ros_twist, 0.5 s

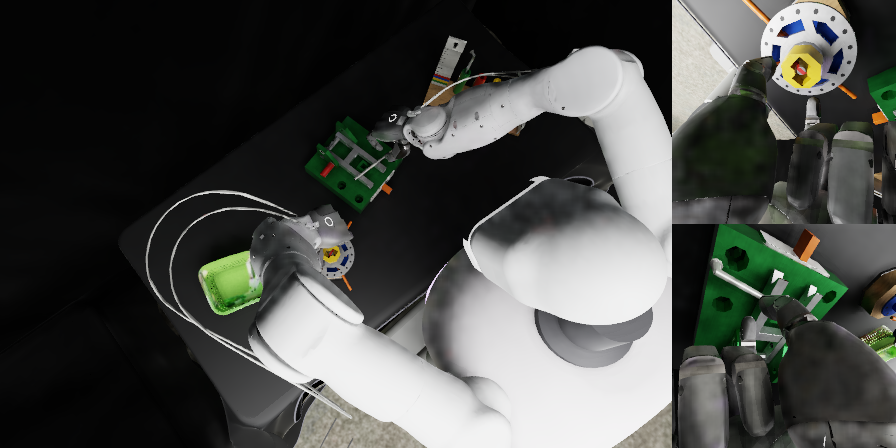R 487 -73 101, -8 9 -99, -100 -4 8, 15, tips -40 -84 193, -38 -105 193, -22 -78 94, -2 -80 88, 17 -86 79. L 355 192 173, -4 17 -99, 23 -96 -17, 51, tips -57 67 193, -56 129 193, -27 82 91, -7 83 86, 12 89 76. Camera 222 258 1208, 16 -11 -98, -59 -81 -1

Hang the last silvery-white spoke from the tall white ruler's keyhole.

right_twist: {linear: {x: -0.003, y: -0.002, z: -0.016}, angular: {x: 0.00, y: 0.00, z: 0.00}}
right_gripper: {position: 0.016}
right_thumb: {thumb_x: 0.000, thumb_y: 0.000, thumb_z: 0.000}
right_index: {index_x: 0.000, index_y: 0.000, index_z: 0.000}
right_middle: {middle_x: 0.000, middle_y: 0.000, middle_z: 0.000}
right_ring: {ring_x: 0.000, ring_y: 0.000, ring_z: 0.000}
right_little: {little_x: 0.000, little_y: 0.000, little_z: 0.000}
left_twist: {linear: {x: 0.000, y: 0.000, z: 0.000}, angular: {x: 0.00, y: 0.00, z: 0.00}}
left_gripper: {position: 0.054}
left_thumb: {thumb_x: -0.001, thumb_y: -0.002, thumb_z: 0.000}
left_index: {index_x: 0.000, index_y: 0.000, index_z: 0.000}
left_middle: {middle_x: 0.000, middle_y: 0.000, middle_z: 0.000}
left_ring: {ring_x: 0.000, ring_y: 0.000, ring_z: 0.000}
left_little: {little_x: 0.000, little_y: 0.000, little_z: 0.000}
